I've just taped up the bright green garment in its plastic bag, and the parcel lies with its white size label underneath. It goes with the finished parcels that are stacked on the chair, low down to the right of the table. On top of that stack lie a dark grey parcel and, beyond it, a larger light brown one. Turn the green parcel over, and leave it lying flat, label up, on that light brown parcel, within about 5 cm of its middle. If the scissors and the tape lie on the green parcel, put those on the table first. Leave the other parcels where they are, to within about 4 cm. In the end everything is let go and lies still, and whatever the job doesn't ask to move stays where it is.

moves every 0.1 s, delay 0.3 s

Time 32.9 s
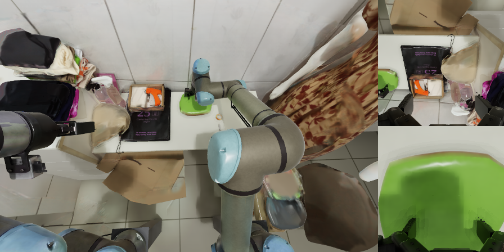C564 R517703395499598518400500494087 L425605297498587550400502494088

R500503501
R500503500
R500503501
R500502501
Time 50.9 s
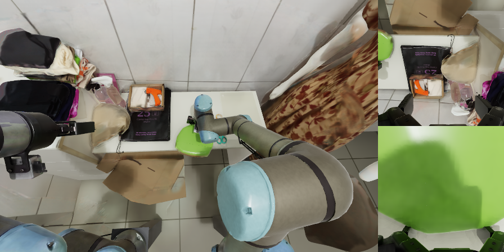C564 R522712350504599514402501521087 L425605297498587550400502494088

R497448490504506504500
R494459478508511507500
R492470466511515510500
R491471466511516510500
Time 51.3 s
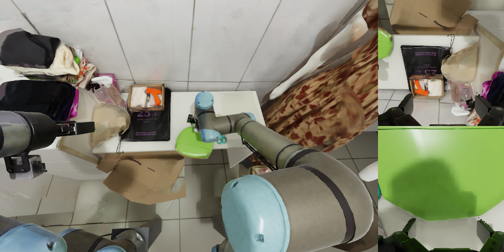C564 R523702348504599513403500523087 L425605297498587550400502494088

R491473463511517510500
R491472464511516510500
R491473463511516510500
R491473464511516510500
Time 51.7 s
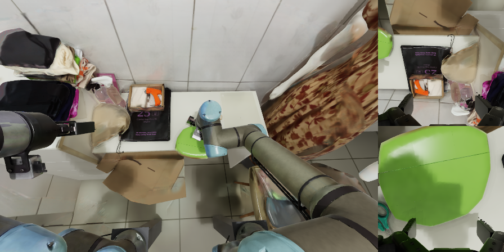C564 R520690337496597526409486539087 L425605297498587550400502494088

R491473464511517510500
R492472464511516510500
R491472464511516510500
R491473463511516510500
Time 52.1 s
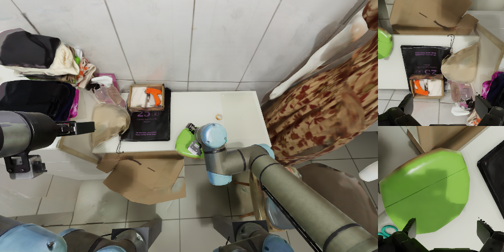C564 R517680323491591541422468554087 L425605297498587550400502494088

R491473463511516510500
R492473463511516511500
R492472464511516511500
R492473464511517510500
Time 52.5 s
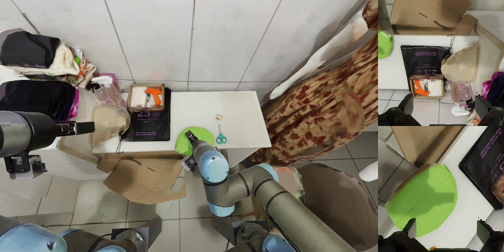C564 R513670310490583555439451562087 L425605297498587550400502494088

R495483477507510506500
R498493490503504503500
hold
hold
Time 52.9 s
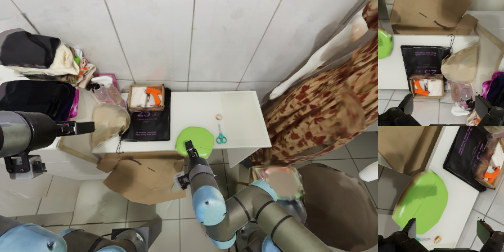C564 R510661297492573568459436565087 L425605297498587550400502494088

hold
hold
R500501501
R498504505501502500500
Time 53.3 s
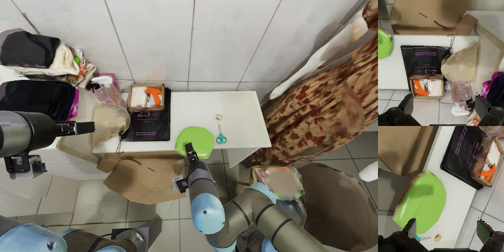C564 R510660296492572569461434564087 L425605297498587550400502494088

R496509511502504500500
R493514516504507501500
R491518519506508502500
R490523520507509502500
R490528519508510503500
R490533516509511504500
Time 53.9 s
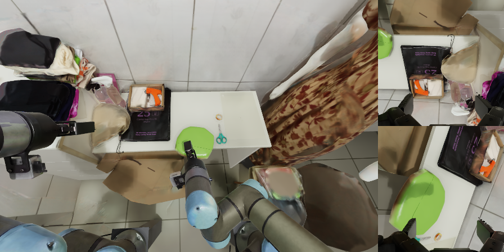C564 R509663300496570572466432564087 L425605297498587550400502494088

R491537512510512505500
R493540507510512505500
R497541502511512506500
R501541496511511506500
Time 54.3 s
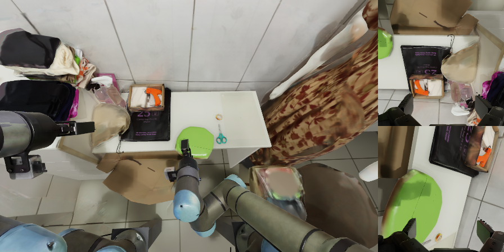C564 R505674306503561579477423560087 L425605297498587550400502494088

R505540491511510506500
R508538487510509506500
R510535484509508506500
R512530484508507506500
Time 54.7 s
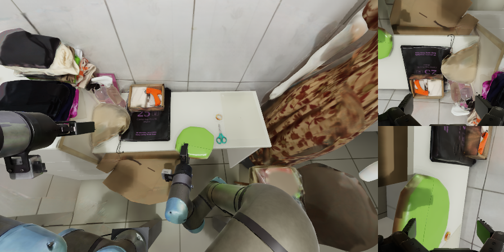C564 R505688307511550586492414551087 L425605297498587550400502494088

R511524485507506505500
R510518488506505504500
R506511492504503502500
R503505496
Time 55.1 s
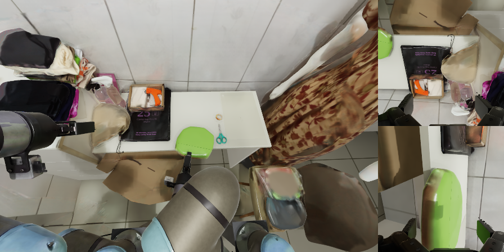C564 R509701301517541590503409541087 L425605297498587550400502494088

hold
hold
hold
hold
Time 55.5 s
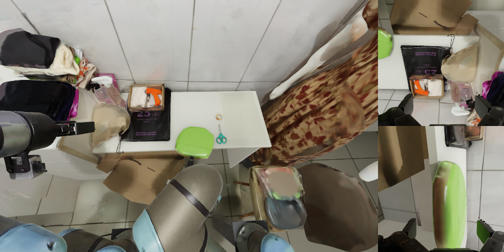C564 R511704299519537591507407537087 L425605297498587550400502494088

R501502506
R502503512501500500500
R503505516
R503505515502500500500
R503505515
R502504513502500500500
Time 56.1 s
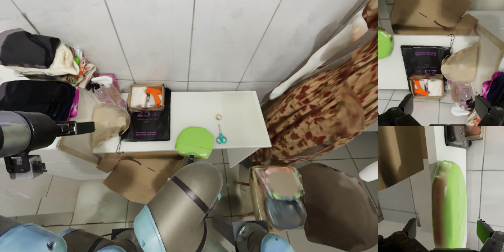C564 R511705301519537591507407536087 L425605297498587550400502494088

R502504513
R502504513502500499500
R503504515
R503504515502500499500
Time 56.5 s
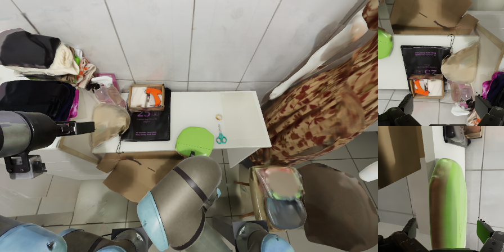C564 R512707306519535592507406534087 L425605297498587550400502494088

R503504514
R503504513502500500500
R503504511
R502503511
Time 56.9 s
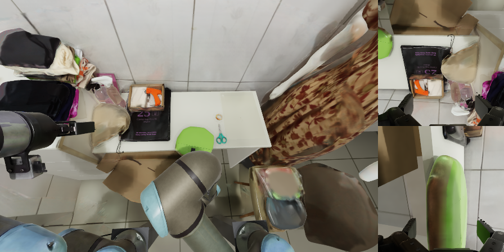C564 R513708311519533593507406532087 L425605297498587550400502494088

R501502507
R501501506
R501501504
R501496502500500500460
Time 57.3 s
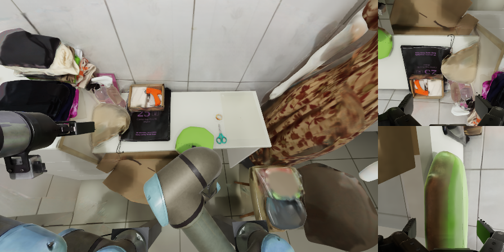C564 R514709315519531593507405531087 L425605297498587550400502494088

R500492498500499500460
R499489495500499500460
R498490495500500500460
R499490496500500500460
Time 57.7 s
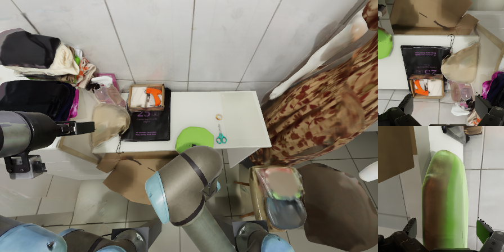C564 R514709317519532593507405531078 L425605297498587550400502494088

R500491497500500500460
R500492498500500500468
R500492499500500500469
R500495500500500500469
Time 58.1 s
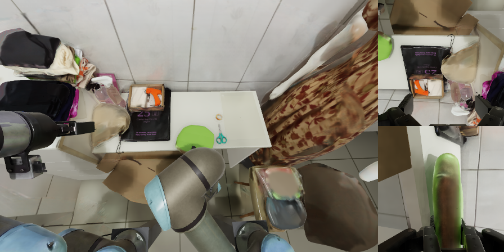C564 R514706315519532593507405531031 L425605297498587550400502494088

R500497500
hold
hold
hold
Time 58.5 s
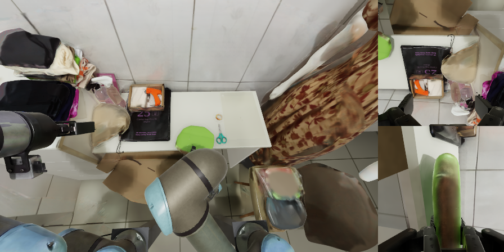C564 R514703314518532593507405531030 L425605297498587550400502494088

R501479506494502501490
R503459512488503503490
R504443515484504505490
R504445515484503505490
R503445515484504504490
R504444515484504504490
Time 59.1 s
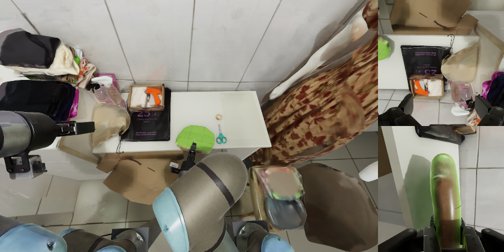C564 R514694317520541589509409540030 L425605297498587550400502494088

R509447512485505505490
R514451509485506506490
R526459503486508506490
R534463498486510507490
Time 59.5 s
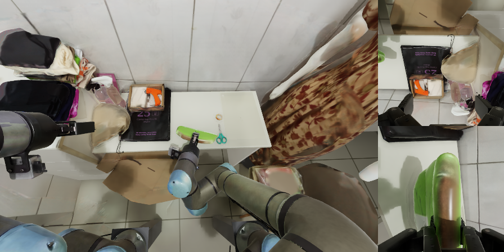C564 R516675322522560577516420558030 L425605297498587550400502494088

R543468493486512508490
R545469493487513508490
R547470492487513508490
R546471492487513508490
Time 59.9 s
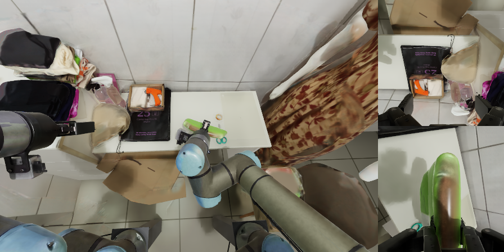C564 R526660323524575562529434569030 L425605297498587550400502494088

R546470491486513508490
R546471492486513508490
R546471492487513508490
R546471492487513508490
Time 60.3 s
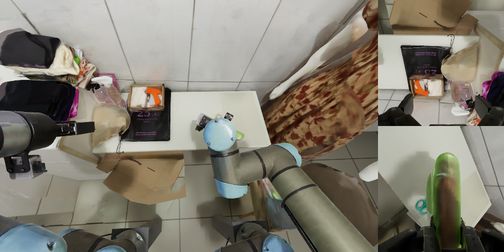C564 R543649320524587544546450573030 L425605297498587550400502494088

R529481495492508505490
R512491498497503502490
hold
hold
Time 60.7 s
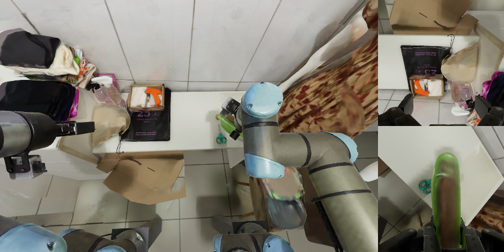C564 R559639316521595525562468571030 L425605297498587550400502494088

hold
hold
hold
hold
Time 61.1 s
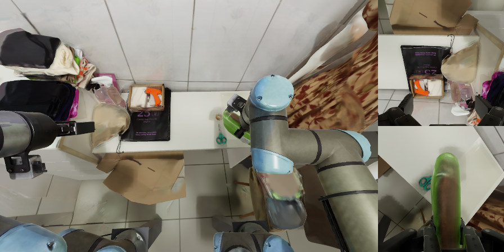C564 R561638316520595523563469571030 L425605297498587550400502494088

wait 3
R504501500499501500490
R514504499498504501490
R530508498497509503490
R545512496496514504490
R558515492495519506490
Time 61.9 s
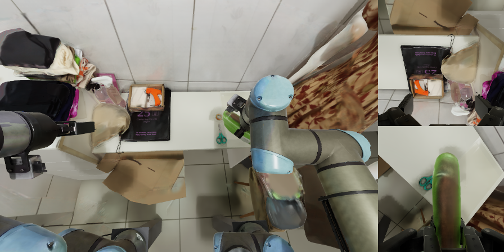C564 R561638316520595523564470571030 L425605297498587550400502494088

R567517486494523507490
R573518480494526509490
R575519473494528510490
R575519467495530512490
